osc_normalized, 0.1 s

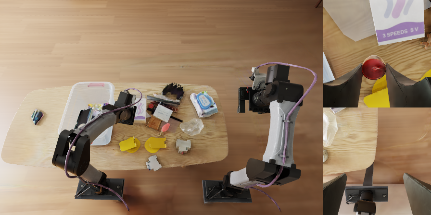R 278 -361 302, 45 -1 -89, -1 -100 0, 87. L 332 200 79, 47 -7 -88, -17 -99 -1, 35. Camera -129 11 961, 53 1 -85, 2 -100 0

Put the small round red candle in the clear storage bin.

[0.000, 0.000, 0.000, 0.000, 0.000, 0.000, -1.00, 0.002, 0.002, 0.008, -0.001, -0.005, 0.003, 1.00]
